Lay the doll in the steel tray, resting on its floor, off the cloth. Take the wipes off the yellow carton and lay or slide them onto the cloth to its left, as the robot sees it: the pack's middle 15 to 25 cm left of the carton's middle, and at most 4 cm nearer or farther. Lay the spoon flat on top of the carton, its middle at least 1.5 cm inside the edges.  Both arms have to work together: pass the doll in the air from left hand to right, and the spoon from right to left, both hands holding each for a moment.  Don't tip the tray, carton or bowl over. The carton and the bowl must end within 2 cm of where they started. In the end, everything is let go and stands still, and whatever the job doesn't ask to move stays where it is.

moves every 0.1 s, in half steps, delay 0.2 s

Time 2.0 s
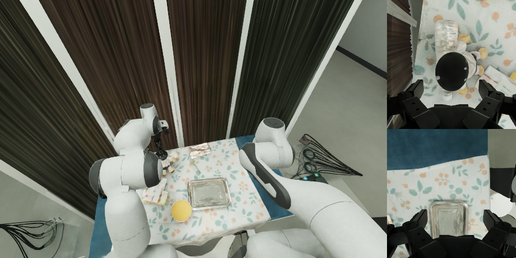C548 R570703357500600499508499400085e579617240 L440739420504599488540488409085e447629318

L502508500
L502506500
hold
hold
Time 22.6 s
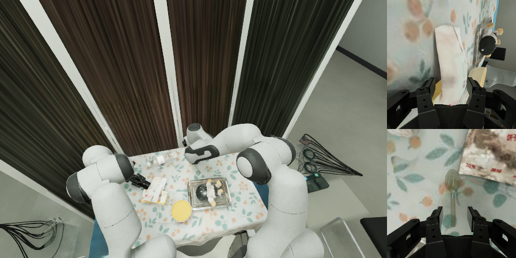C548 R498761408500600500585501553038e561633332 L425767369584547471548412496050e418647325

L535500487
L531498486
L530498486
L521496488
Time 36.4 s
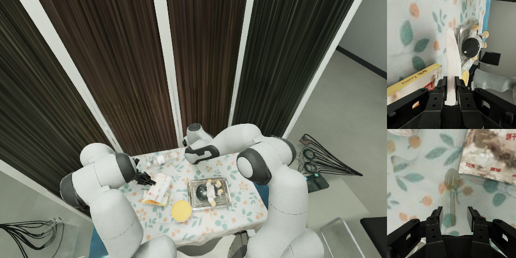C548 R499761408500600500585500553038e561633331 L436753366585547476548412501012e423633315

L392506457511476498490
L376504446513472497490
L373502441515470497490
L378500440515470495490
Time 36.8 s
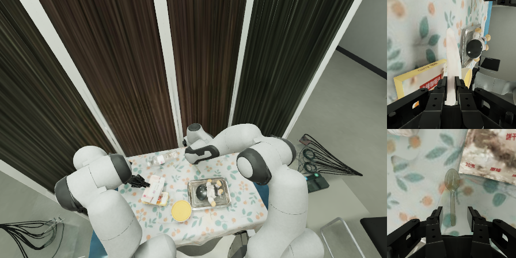C548 R499761408500600500585500553038e561633331 L423754362587548486549413504012e419633313

L383498441515470495490
L389500444515472495490
L390502449515474495490
L405520458513480497490
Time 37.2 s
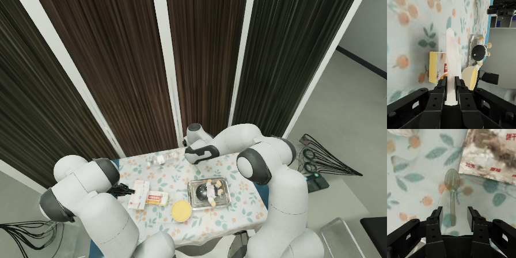C548 R499761408500600500585500553038e561633331 L403755352588548505547412508012e411634307

L413538466511486496490
L437560479509494496490
L455574489507502495490
L476566497505506497490
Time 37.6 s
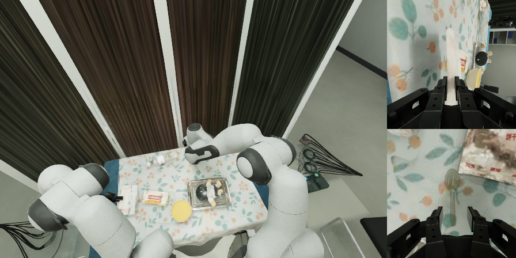C548 R499761408500600500585500553038e561633331 L389759345586547517546412510012e404637305

L487552503505506497490
L492528509504506499490
L493518507504506501490
L491516506505506503529
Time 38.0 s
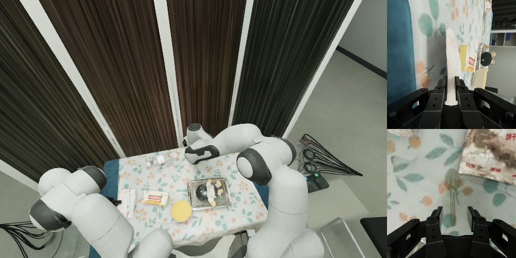C548 R499761408500600500585500553038e561633331 L387766344588545517543410510011e400643307

L491516504505504503529
L491516504505504503528
L493514505504504503520
R498512500 L484510501504504503512
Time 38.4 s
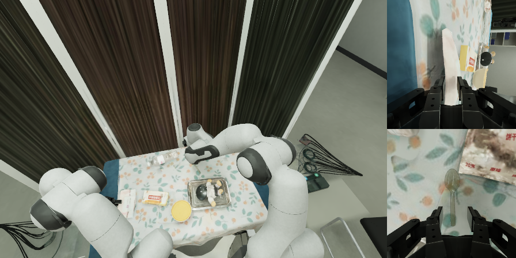C548 R499761408500600500585500553038e561633331 L386767344588544517544410509028e399644307

R498524500 L474504499
R494546499 L455490493
R494562499502498500500 L438476485
R494568499 L444430482
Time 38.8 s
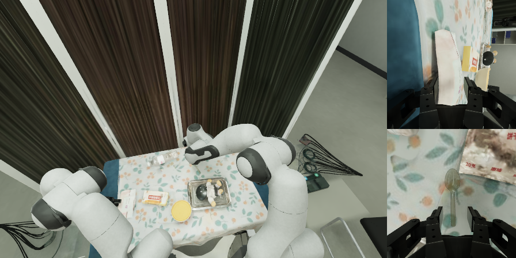C548 R498763408499600499585501553038e560634332 L384768345587546517545411507040e398646307

R494568501502496498500 L459392481
R497550504 L477380483
R499534506 L491378486494502499500
R498516510 L501410486492502500500
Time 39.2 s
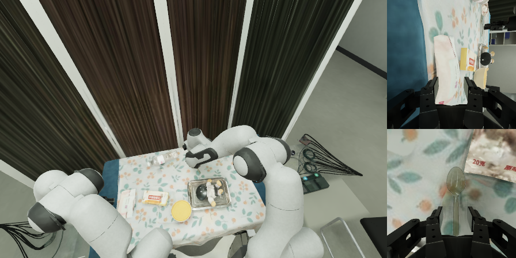C548 R498773406499600499584502554038e559637335 L376759345587545519545411504040e397645305

R500506510 L507442485492502500500
R500500508 L512470482490502498500
R501500506 L516484481491500496500
R501500506 L516488481491500496500
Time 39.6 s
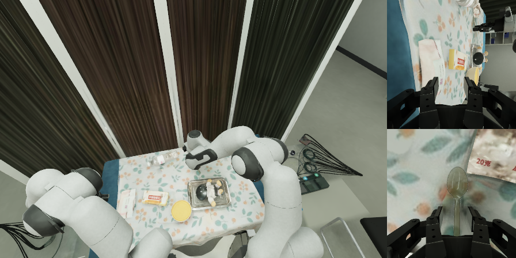C548 R497774407498600498584502554038e558639337 L374750346587546518546411504040e399640302

R503500505 L516488481491500496500
R501500504 L513488484492500498500
L511488488
L506488493
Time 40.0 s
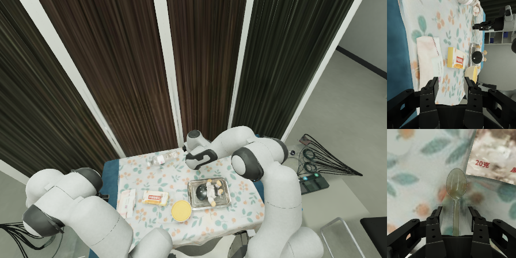C548 R497774407499600500584501554038e558639337 L375750344588545517544411506040e400640302

L505490497
L502494500
hold
L500504502
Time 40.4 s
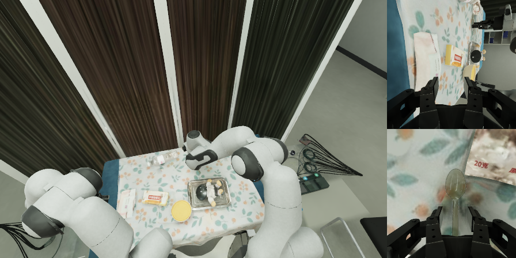C548 R497774407500600500584500554038e558639337 L376747343588545517545411508040e401638301

L500508502
L498508502
L496508501
L496506501
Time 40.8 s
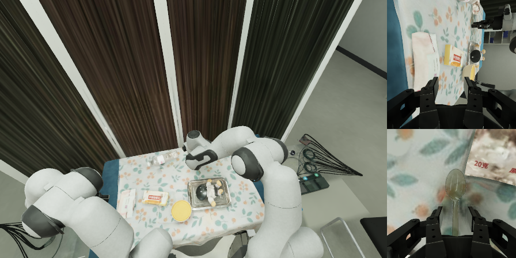C548 R497774408500600500584500554038e558639337 L376747343588545516545411507040e401638301

L496506501
L496506501
L496506501
R500500500500500500462 L496506501
R500500500500500500462 L496506501
R500500500500500500466 L495506503
R500500500500500500475 L497504504
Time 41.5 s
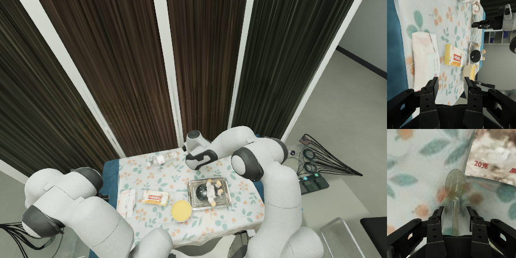C548 R497774408500600500584500554025e558639337 L376748343588545516545411508040e401638301

R500500500500500500485 L497502504
R500500500500500500492 L497500504
R500500500500500500492 L497500504
R500500500500500500492
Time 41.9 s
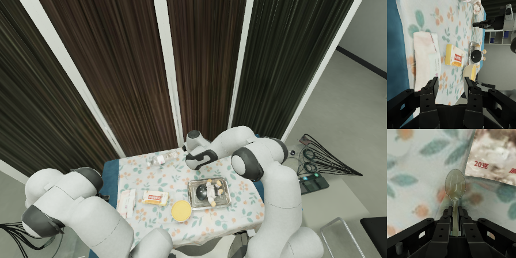C548 R497774408500600500584500554008e558639337 L376748343587546516545411508040e401638302

R500484500
R500466500
R501434496500502500492
R502406492498504500492
R505390468494532501492 L525492505510510502500
R507386444491558502492 L549484510520520504500
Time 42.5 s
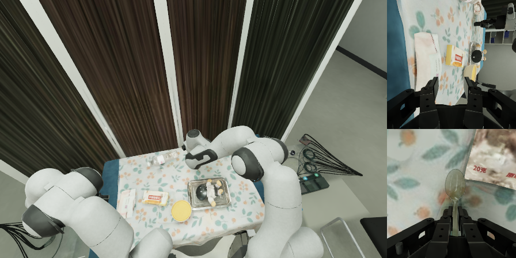C548 R496769409499600502585500553008e558636334 L376748343587546516545411507040e401638302

R510406422489578504492 L592472517532538511500
R514430405487588503492 L629460518542552515500
R517448397487594503492 L654448517547558520500
R516456395487596501492 L665440514551562521500
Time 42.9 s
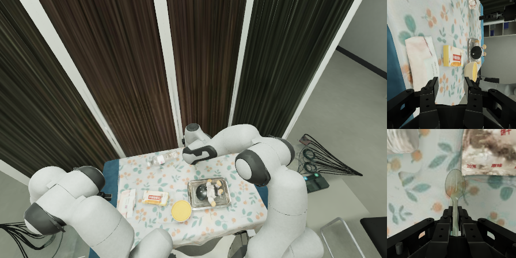C548 R494757405496600500597504524008e559630328 L383747347588546509547412490040e405635303

R513458397487598503492 L666438508553562521500
R512456400489598504492 L663440501555560522500
R514456405491600504492 L662444497555560522500
R515456407493600503492 L659446494554560523500
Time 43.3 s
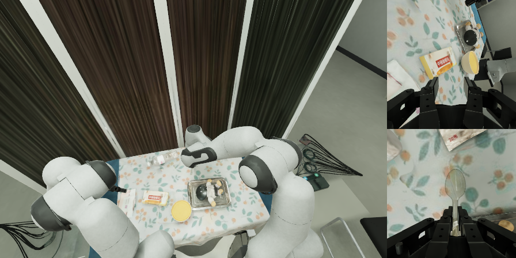C548 R493753393493600496597506476008e559624320 L406740353585553494545423454040e418626300

R517458408493600503492 L659448494554562523500
R517458406493600505492 L657450493556562524500
R517458406493600505492 L653452493556562524500
R519458408495600505492 L649454492556562524500
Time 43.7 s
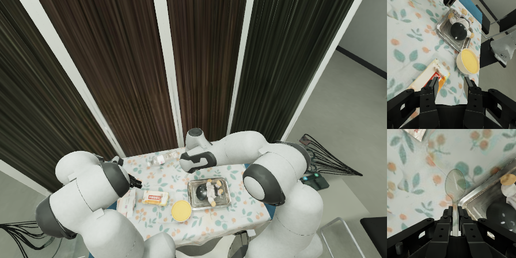C548 R492748383489599496574505433008e559618310 L428733358576563485531444423040e432616292

R519460408495600503492 L646456493557560522500
R519460408495600505492 L644458495555560522500
R519462408493600505492 L643458499555560520500
R519462408493602505492 L643458501557560520500
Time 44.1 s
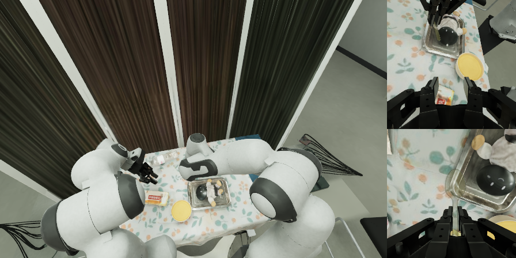C548 R490742371485599499527503404008e561613298 L453726362562576480503472404040e446611280

R519466418495588505492 L623464499550550516500
R521472427497576504492 L601472496542542515500
R523482448497550504492 L556484487529526508500
R524490464500530502492 L522496484518512504500
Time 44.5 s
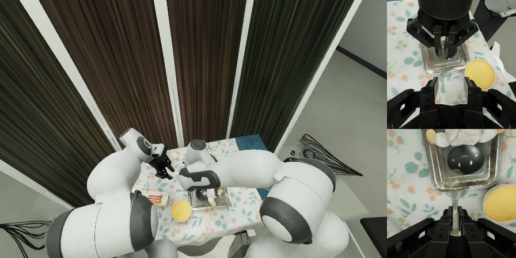C548 R489738363484599502488500401008e563611289 L472720365551584483480492402040e453609272

R523496476500516502492 L500504482510504502500
R520500482500510502492 L491508482506500501500
R518502481500506502492 L493508484
R518502483 L493506484
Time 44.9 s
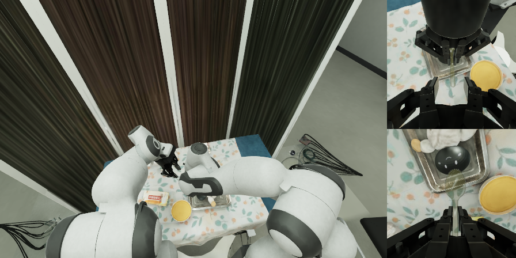C548 R490737360484599504478500403008e564610284 L475719365548586485474498404040e455609268

R517500485 L495504485
R513498488 L496500489
R506496493 L497498493
hold
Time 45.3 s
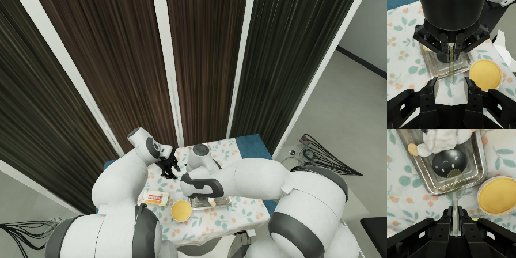C548 R492737358483599504475500403008e565610282 L475720363548586486474499403040e455609267

hold
hold
R497504504 L502502502
R498504502 L502502502
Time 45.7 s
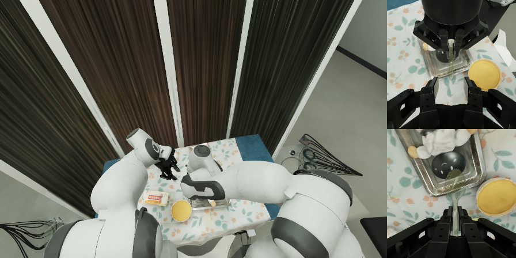C548 R493736358483598505475500403008e565610280 L474719363548587487474500403040e456609265

R498504502 L502502502
R497504504 L502502502
R497504504 L502502502
R497504504 L502502502
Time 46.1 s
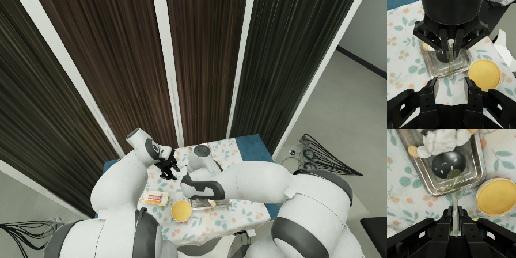C548 R493737358483598504476500403008e565610281 L474719362548587487474500403040e456609265

R497504504 L502502502
R497504504 L501502504
R497502504
R497500504
R497498504
R497498504 L499498504
R499498504 L499498504
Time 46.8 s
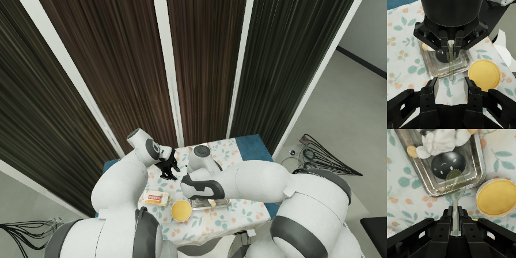C548 R493737358483598504476500403008e565610281 L474720362548587486474499403040e456609266

L499498504
hold
hold
hold
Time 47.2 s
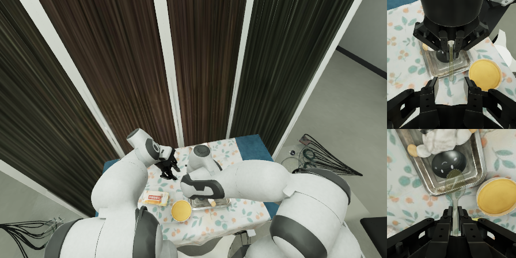C548 R492737358483598504476500403008e565610281 L474720363548587487474499403040e456609266

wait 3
L507512495
L516524493
L529546490
L540564484
L543574478
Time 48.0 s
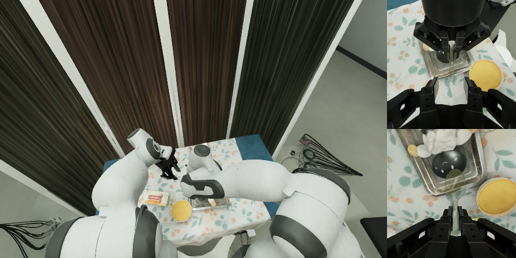C548 R492737358483598504476500403008e565610281 L476721363548586487474499403040e456609268

L542574476
L531558480
L522542484
L511524488
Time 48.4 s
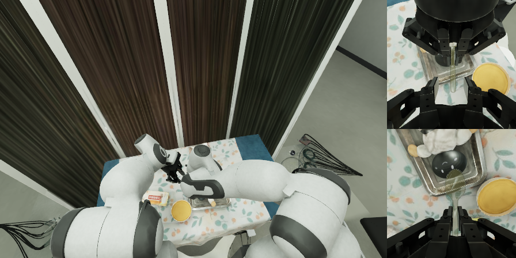C548 R492737358483598504476500403008e565610281 L482732361549586486474498403040e456609272

L506512491
L504506491
L504506491
L504504491504502501460
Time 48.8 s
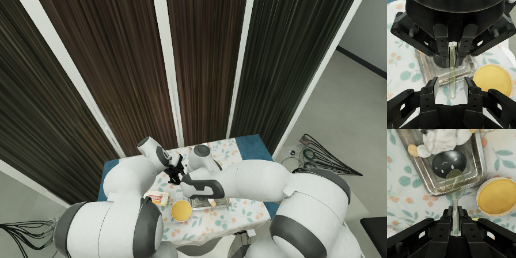C548 R492737358483598504476500403008e565610281 L483733361549586486475498403040e455609273

L504504491504502501460
L502504490502500500463
L500502492502500502471
L497498493502500500480
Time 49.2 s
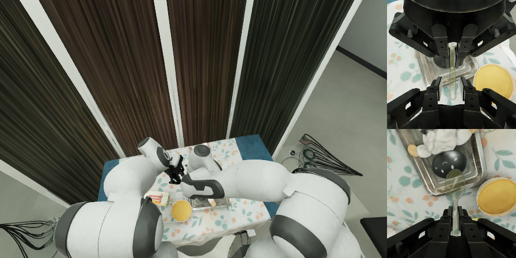C548 R492737358483598504476500403008e565610281 L483734361548586486474499403020e456609273

L496494497502500500489
L496494497502500500491
L496494497500500500491
L496496497500500500491
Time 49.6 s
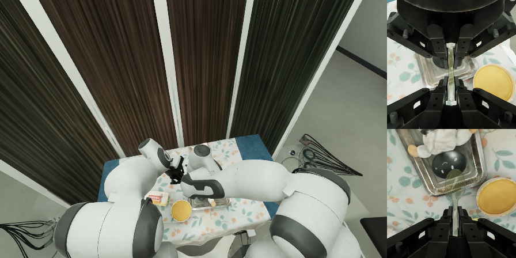C548 R492737358483598504476500403008e565610281 L483734360548587487474500403009e456609273

L499498496
R503502496 L499498496
R502502498
R504502499
R504502499
R504502499
R504502499500500498530
R504500499500500498530
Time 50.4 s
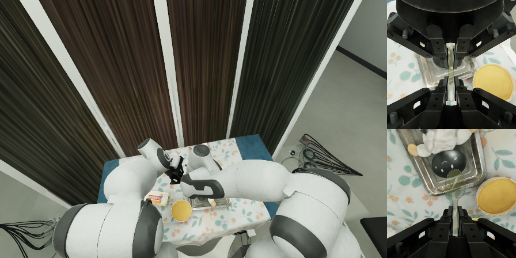C548 R492737358483598504476500403008e565610281 L483734360548587487474500403009e456609272

R504500499500500498528
R500498500500500500519
R500480500500500500510
R502462498 L504504503
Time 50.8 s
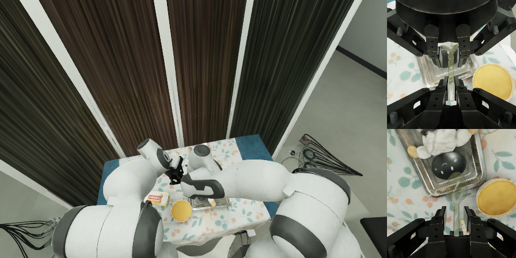C548 R493737358484599504476500403037e565610281 L483734360548587488474501403009e456609271

R514432501 L502504502
R526404503 L501504504
R555400509 L479512502
R581408515 L455520501496496497491
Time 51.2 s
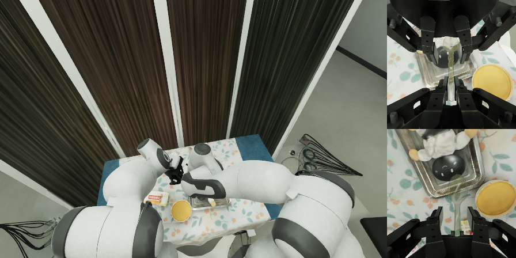C548 R495733358485599503475499403038e567609277 L483733360548587487474500403009e456609271

R603426517 L414536499497494495491
R613442517 L380548496497494493491
R602458511 L356556493498492491491
R583466505 L351558492496492491491
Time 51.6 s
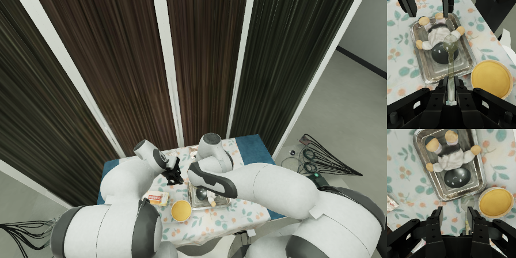C548 R509721362486599503475500403038e572609268 L475736359550586489477500403009e454609273

R547476498 L353560492496494491491
R520484492 L356558495496494491491
R500490490 L357556501496494491491
R494492491 L356556505496494491491
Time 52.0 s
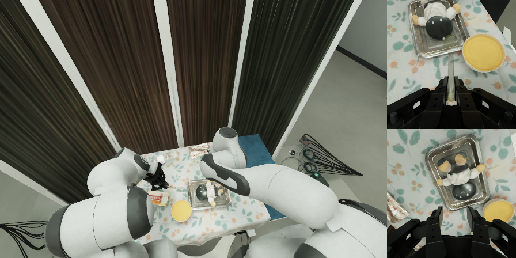C548 R520718364485599503475500403038e575610262 L453744356554583491483500402009e447610280

R493494493 L366562505496496491491
R493494493 L374568505496496491491
R493494493 L414578503497500493491
R493494493 L447584501497502495491
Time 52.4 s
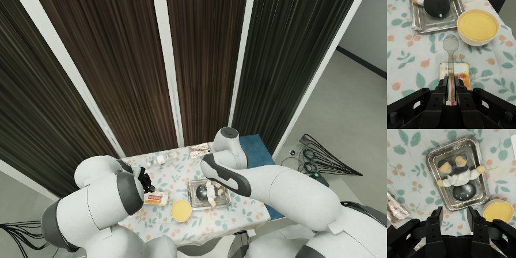C548 R520717364485599504476500403038e575610261 L433751355558581493488500401009e440613289

R493496494 L477582501
R495498497 L491576506
R496500497 L493560513
L492546519
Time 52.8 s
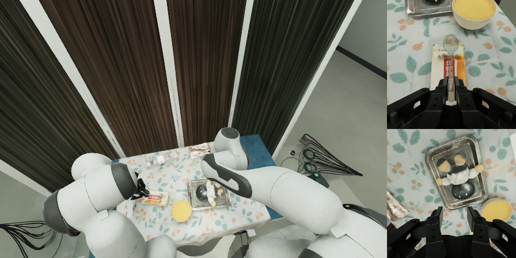C548 R520717363484599504476500403038e576610260 L428762352561579490487498401009e433618297

L491530523
L491520523
L493514523
L494512521
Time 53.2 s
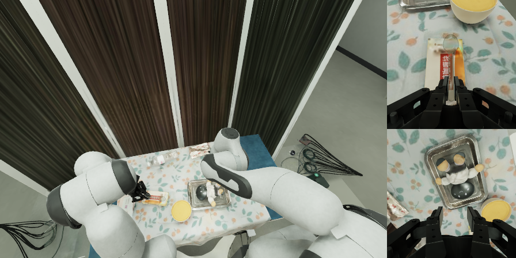C548 R520717363484599504476500403038e576610260 L428765352561579490486497401009e432620300

L494512521504498503525
L494512521504498503525
L494512517504498503524
L496510511502500500516
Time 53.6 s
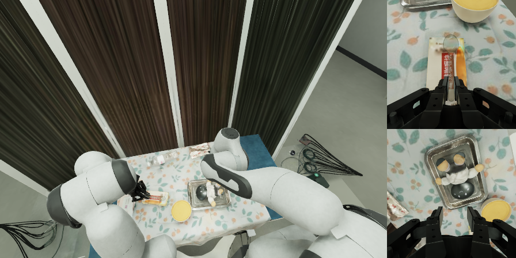C548 R520717363484599504476500403038e576610260 L427765353560579491487498401018e431620301

L495492505502500500508
L492474500
L478440508
L468408516
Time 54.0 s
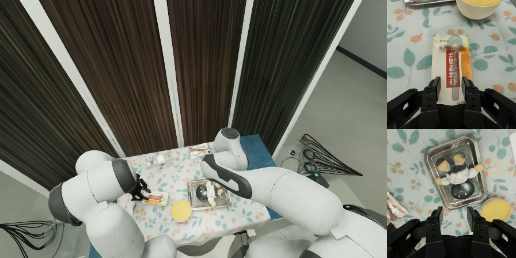C548 R520717363484599504476500403038e576610260 L426766355559580492487500401034e431620301

L452380527
L436362534
L437372530494498501500
L442390523492498500500
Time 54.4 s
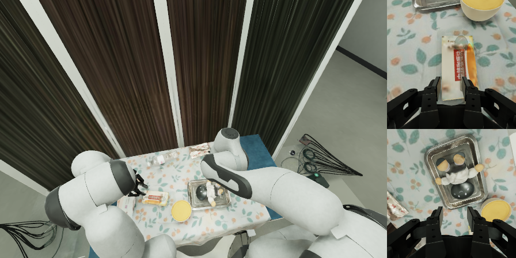C548 R519717363484599504476500403038e576610260 L421756361560580494486503401034e432619298

L466428505490500500500
L486458491488500498500
L498478481488500498500
L502486478488500498500
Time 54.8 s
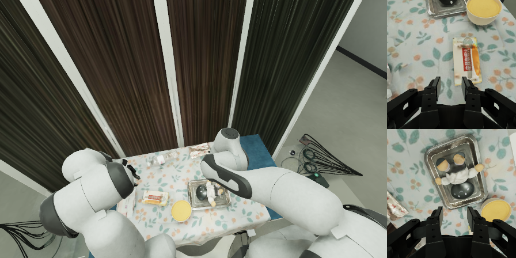C548 R519717363484599504476500403038e576610260 L413744367559580495487504401034e432617295

L501488478488500500500
L501488478490500500500
L499488484492500500500
L500488490
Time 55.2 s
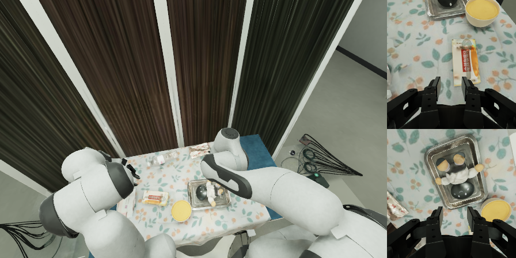C548 R519717363484599504476500403038e576610260 L414743365560580493487501401034e432617295

L501490494
L502492498
L504494499
L504496499
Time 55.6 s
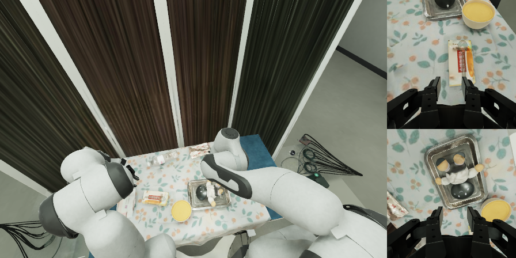C548 R519717363484599504476500403038e576610260 L413743364560579491487499401034e432617295

hold
hold
L503502496
L501502496
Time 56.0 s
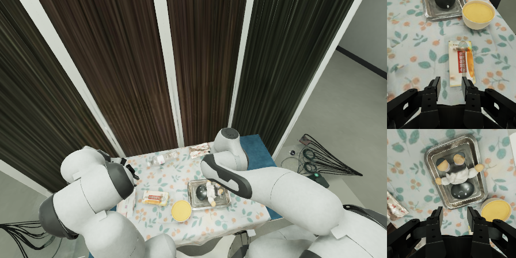C548 R520717363483599504476500403038e576610260 L413742364560580491487499401034e432617294

L501502496
L501502496
hold
hold
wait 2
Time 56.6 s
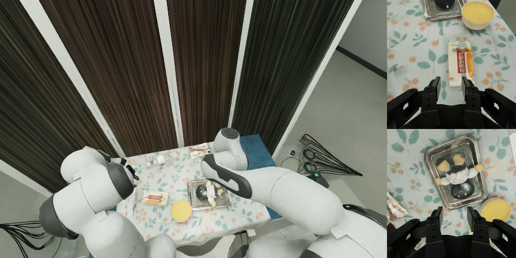C548 R520717363483599504476499403038e576610260 L414742364560580491487499401034e432617294

hold
hold
hold
hold
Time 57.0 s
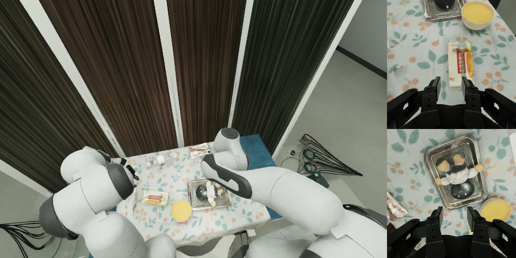C548 R520717363483599504476499403038e576610260 L414742364560580491487499401034e432617294

hold
hold
hold
hold
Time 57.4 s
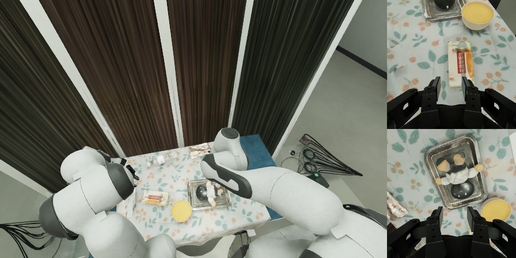C548 R519717363483599504476500403038e576610260 L414742364560580491487499401034e432617294

hold
hold
hold
hold
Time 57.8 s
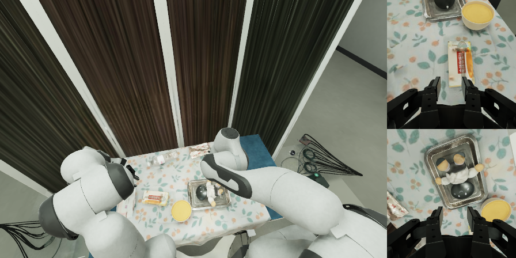C548 R519717363483599504476500403038e576610260 L414742364560580491487499401034e432617294

done
